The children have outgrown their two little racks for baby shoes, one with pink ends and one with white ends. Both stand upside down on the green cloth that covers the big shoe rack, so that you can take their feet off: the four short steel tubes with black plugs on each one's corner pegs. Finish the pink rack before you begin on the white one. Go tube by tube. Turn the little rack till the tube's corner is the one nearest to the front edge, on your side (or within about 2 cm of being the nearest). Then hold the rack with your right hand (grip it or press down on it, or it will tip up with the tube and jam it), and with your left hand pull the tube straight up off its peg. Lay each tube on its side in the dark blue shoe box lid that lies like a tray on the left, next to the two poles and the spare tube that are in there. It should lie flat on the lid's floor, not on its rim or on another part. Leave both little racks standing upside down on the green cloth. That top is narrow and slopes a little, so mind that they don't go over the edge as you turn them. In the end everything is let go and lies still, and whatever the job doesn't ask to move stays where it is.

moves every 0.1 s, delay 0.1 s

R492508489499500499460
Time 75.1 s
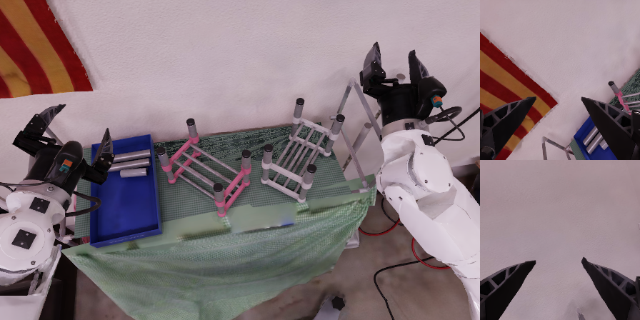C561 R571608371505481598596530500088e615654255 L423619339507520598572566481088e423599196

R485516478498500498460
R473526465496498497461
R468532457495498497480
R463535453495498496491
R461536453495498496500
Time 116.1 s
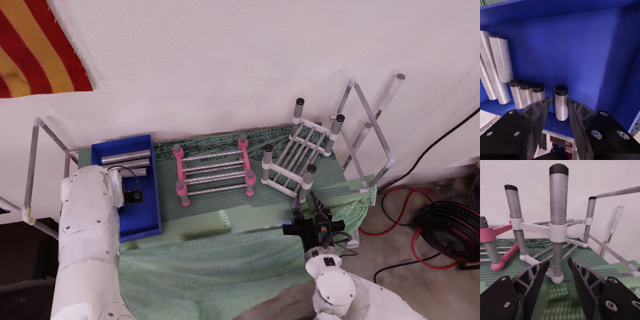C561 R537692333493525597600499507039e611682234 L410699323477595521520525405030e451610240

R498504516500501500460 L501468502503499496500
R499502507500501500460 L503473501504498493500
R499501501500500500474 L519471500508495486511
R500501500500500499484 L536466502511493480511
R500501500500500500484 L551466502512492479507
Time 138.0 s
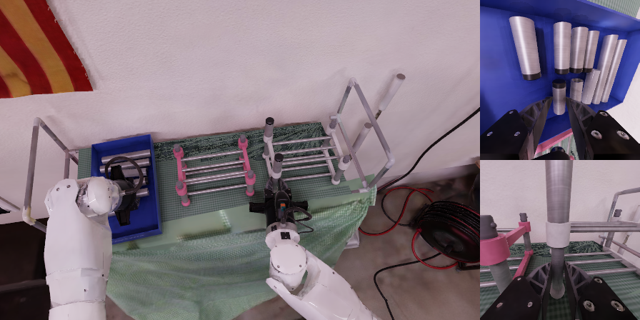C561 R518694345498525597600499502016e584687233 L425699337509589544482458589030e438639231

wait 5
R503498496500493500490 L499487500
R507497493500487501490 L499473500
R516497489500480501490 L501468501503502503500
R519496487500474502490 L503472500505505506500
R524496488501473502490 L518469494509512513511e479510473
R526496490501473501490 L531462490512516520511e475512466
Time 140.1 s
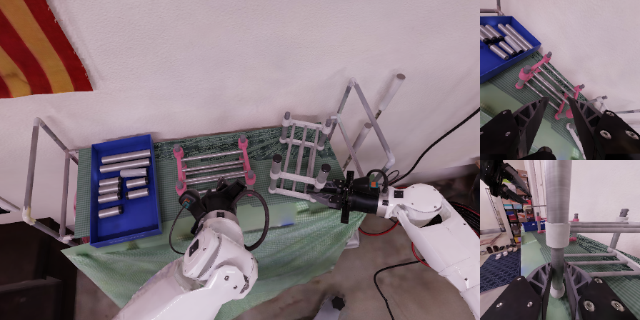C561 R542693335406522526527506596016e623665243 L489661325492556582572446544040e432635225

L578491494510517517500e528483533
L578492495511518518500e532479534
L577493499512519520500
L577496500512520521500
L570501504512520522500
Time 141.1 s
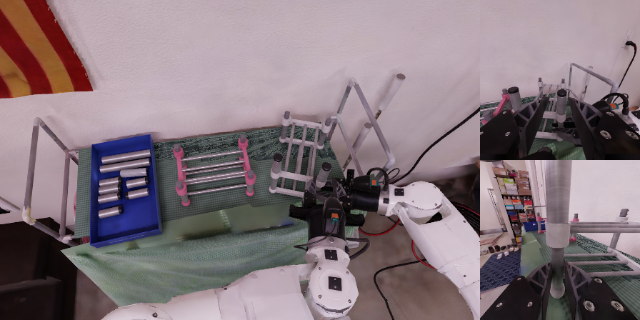C561 R542693335406521526527506596016e622665244 L544659327519523595598497481040e458624246

hold
hold
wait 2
L503510510
L505520520
L505525523
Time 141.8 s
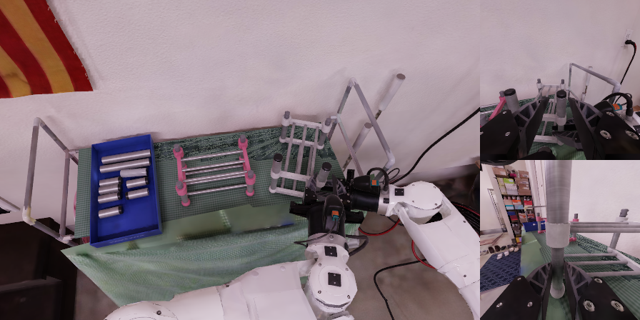C561 R542693335406521526527506596016e622665244 L545660330519522596598497481040e459625246

L506522522
L504512514500500500460
L502506505500500500460
L502502501500501500474
L500502501499500500480
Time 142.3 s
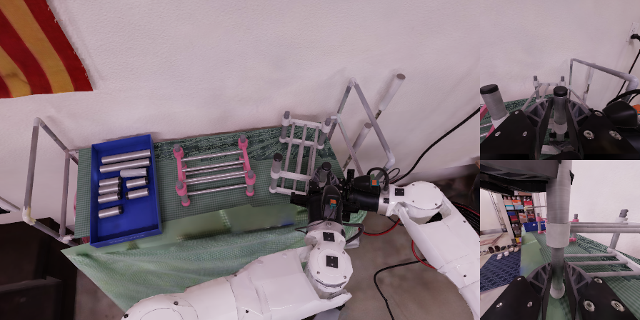C561 R542693335406521526528506596016e622665244 L547667337519522596598498481021e464628248

L499492501499500500480
L499482501499500500480
L498473502499501502490
R501502500 L498465502499502503490
R501503501 L481462501495506509490
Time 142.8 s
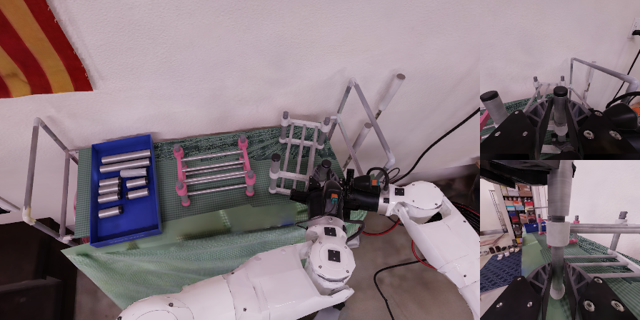C561 R542692335405521525527505596016e622665244 L546660337519527594598501480021e460623246

R501503500 L463468499489509516490
R501502500500501499524 L439475499488509518490
R502502500500501500524 L431482497488509518490
R513498496500500500520 L423495497488507518490
R524495493 L424499497489507517490
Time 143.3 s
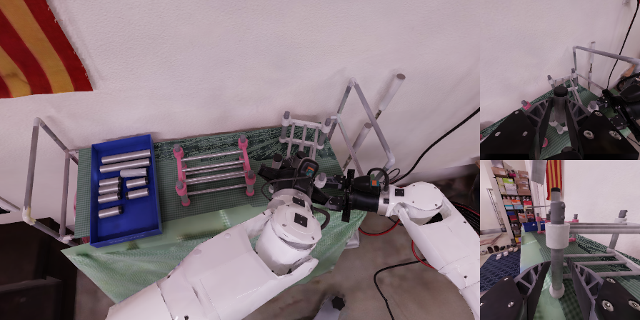C561 R543692334406521526527506596039e625665242 L521653335524554581587525458021e446608235

R523493491500502500500 L424504497489507516490e478480470
R514494487500504500500 L424507496489507516490e485480474
R504494481501512499500 L425508496490506516490
R499493477501521498500 L426510496490506516490
R489495473500525498500 L428514495489506516490
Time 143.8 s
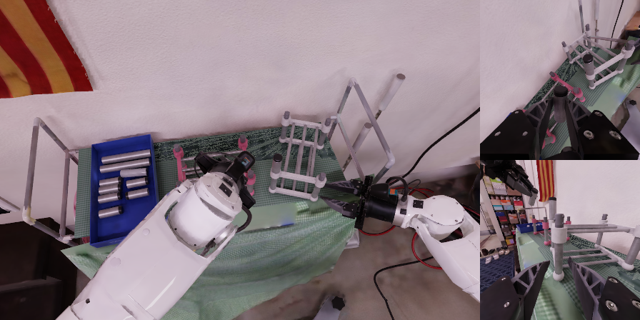C561 R551689329413522545547504588039e634665231 L485659333515575564568539438021e438600224

R484497476500527498500 L428515495489506516490
R474498481500528499500 L431517496489507516490e510484500
R466498486500529499500 L433519496489507516490e513487506
R450498495500528500500 L433522496489508518490
R439500502500527501500 L435526495488508518490
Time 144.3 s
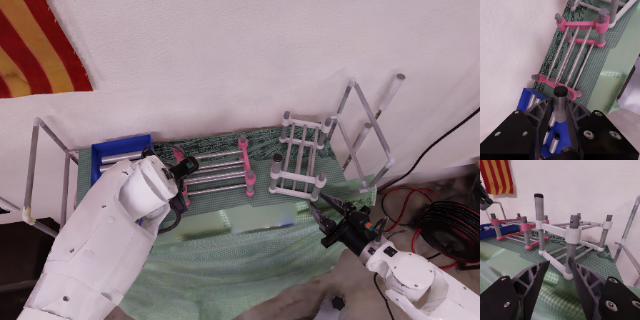C561 R540690326453526584587500549039e629673222 L450669331499588547545543422021e441596225

R438500510501525501500e410544524 L440534495486508519490
R443504516500524501500e406527524 L445540495486509519490
R463503514500519500500 L465540497488508516490
R479501508500515500500 L481538497490506512490
R495500505500509500500 L496523499495504506490
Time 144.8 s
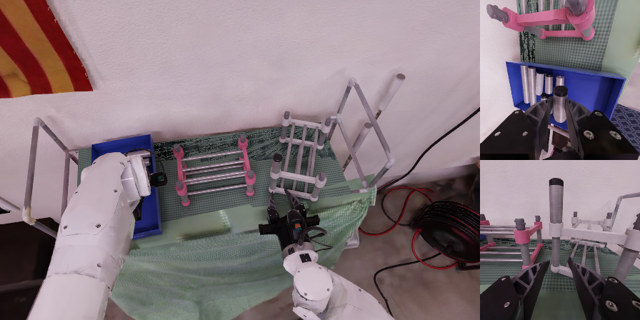C561 R520691333490525596599499511039e596689231 L428686329477592531521536409021e447600233

R496500501 L499510498
R501499500 L500501500
hold
hold
hold
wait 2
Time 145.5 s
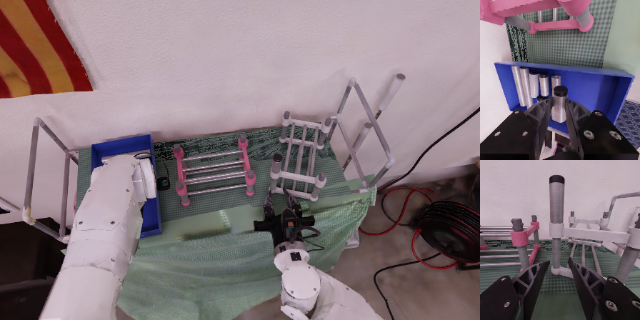C561 R519691333491525596600499509039e591689231 L427688329476592530520535408021e449603236

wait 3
R497502513 L501512499
R495505526 L501524499
R496506531 L502530498
R497506529 L502528498
R499504518500500499460 L501516500500500499514
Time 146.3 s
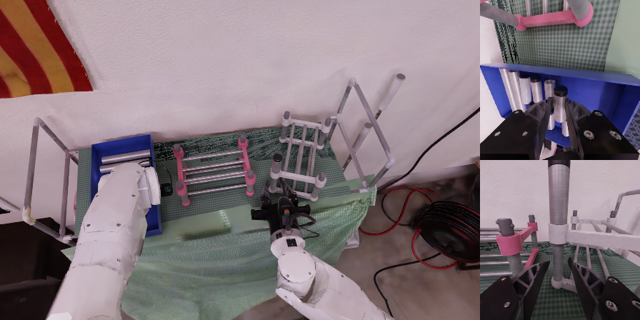C561 R517693343491525596600500509039e588686235 L427698329476592530519535408021e449606237

R501501508500500499460 L501507500500500500509
R500501502500499500474 L501500501500500500507
R500501501500500500484
R500501501500500500484
R500501501500500500484
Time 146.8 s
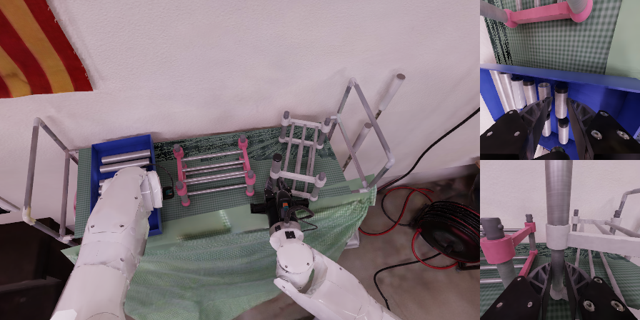C561 R517693345491525596600500510016e590685237 L428699329476592529520534408030e449607237

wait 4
R504499497500495500490 L500486501
R508498493500489500490 L500473500
R515498490500482501490 L501467502503499496500
R518498488500477501490 L503472500504498493500
R521498489500477501490 L519469496507496484511
R521498489501478501490 L537462493510495477511
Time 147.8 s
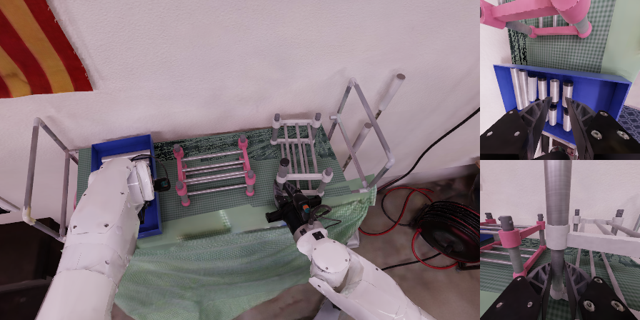C561 R522693340458525587590502542016e607682235 L432687329486593533526535410034e445602232

R517499492501483500490 L549459492511493475507
R513500495500488500490 L556462491511493475500
R506500497500494500490 L562468491510495476500
R503500500 L563472490510495477500
L565476491509495478500
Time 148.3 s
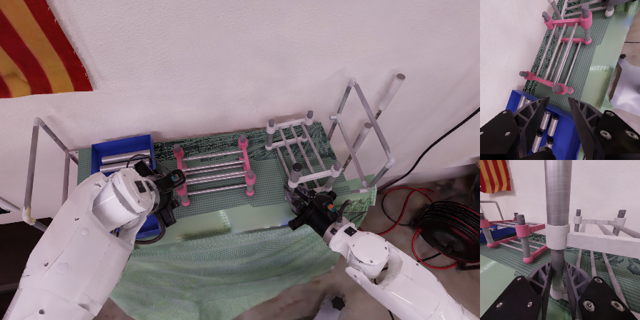C561 R526693337442524578581503559016e621676233 L462669325521584550552534421040e434598218

L566478491509495477500
L567481493509495477500
L567486493509495477500
L569489495510495475500
L570493497509495474500
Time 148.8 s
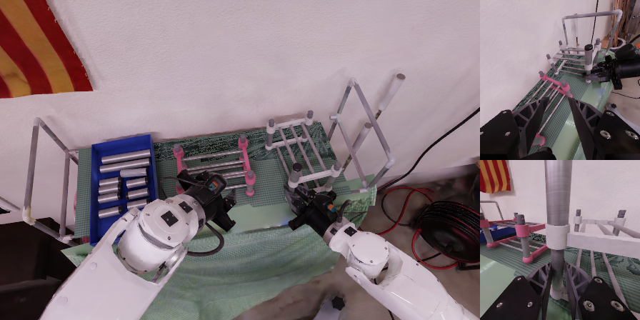C561 R526693337442524578581503559016e621676233 L496658323546557568572521433040e428605214

L567500502509495473500e505518520
L566504507510495473500
L549513509507496479500
L534517509505498484500
L514512507502498491500
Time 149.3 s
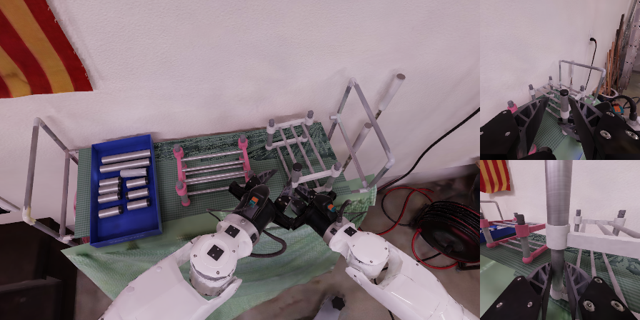C561 R526693337442524578581503559016e621676233 L522657328557522579582498442040e431613223

L505508501
hold
hold
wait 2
L507510508
L513520516
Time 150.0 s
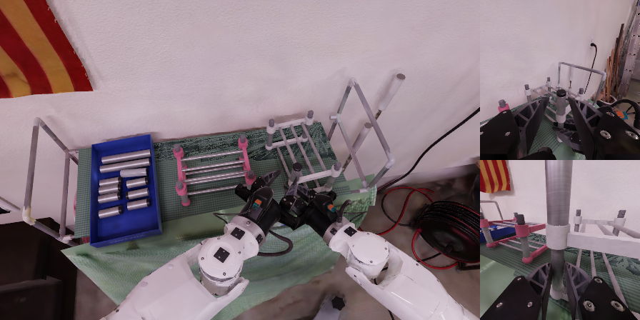C561 R526693337442524578581503559016e621676233 L524659329557521580582495443040e433617227

L517524519
L517520519
L512511511500501501460
L507505504500501501460
L502501501500501500474
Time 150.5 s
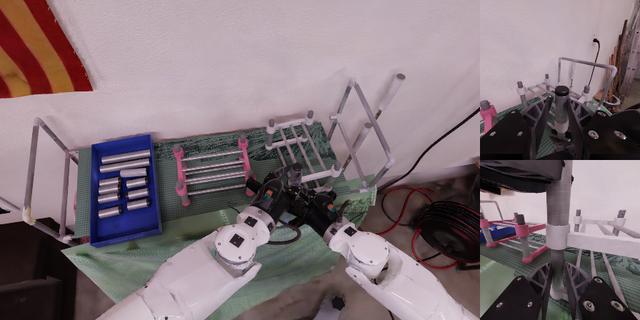C561 R527693337443524578581502559016e621676233 L530667336557521579582496442021e441620235

L500500501500500500480
L499491501500500500480
L499481501500500500480
L498474501499500502490
L498469502499501504490
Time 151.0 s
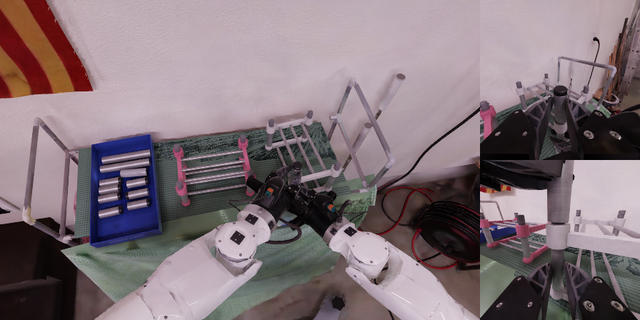C561 R526693337442524578581502559016e621676233 L530665336557524579582495442021e440618234

R502501501 L484469500496505511490
L470476496492507518490
R502500501500500500524 L445483497490506522490
R502500500500500500524 L434491493489507524490
R510496488500500500520 L426498493490506523490
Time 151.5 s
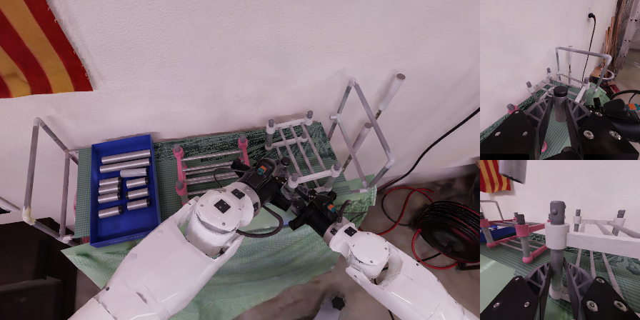C561 R527693337442524578581502559027e622676232 L517658333555551566573508432021e438606228

R517492475 L428502493491506521490
R524484460500500500540 L429509492490505520490
R526478449500499500540 L430511491490505520490
R520479454500499500535 L433514490491506520490
R515484465500499500517 L433515491491506520490
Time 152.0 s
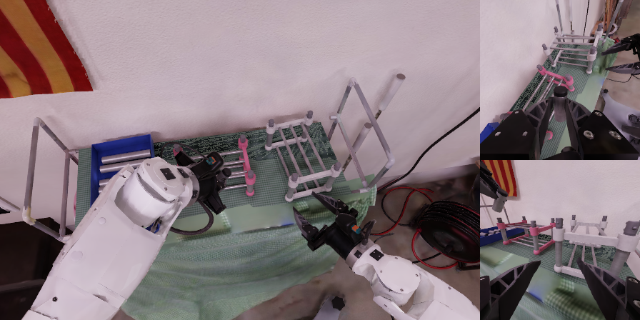C561 R537686321443524578581503558076e634671223 L482662328538579548557521421021e438597223

R507491481500499500507 L434518490490506520490
R502497493 L435520490490505520490
R499499498 L436524490489506521490
R499499498 L437527489489507521490
R499499498 L441533490488507522490
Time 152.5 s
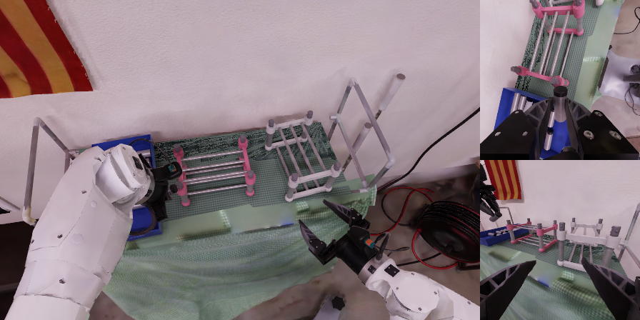C561 R540683315442524578581503559087e640666218 L449673324510595530539524411021e444596227

R499500499 L445538489487507524490
L465536492489506520490
L482531495491505515490
L493517498495503508490
L497507499498501503490
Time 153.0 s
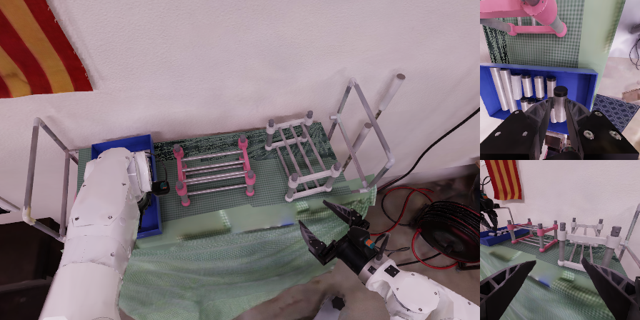C561 R539683314442524578581503559087e640666218 L430689320480597513521518404021e451601237

L497500500
L498500499
hold
L498501499
hold
hold
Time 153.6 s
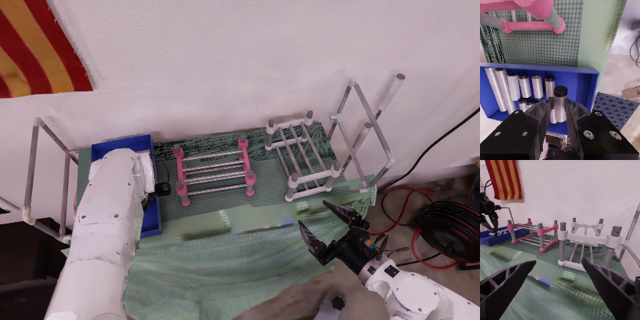C561 R539683314442524578581503559087e640666218 L429689320479597513521518404021e452603238

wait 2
L501512500
L502524500
L503529498
L503528498499501499490
L503517499499501499514
L502507500500500500509
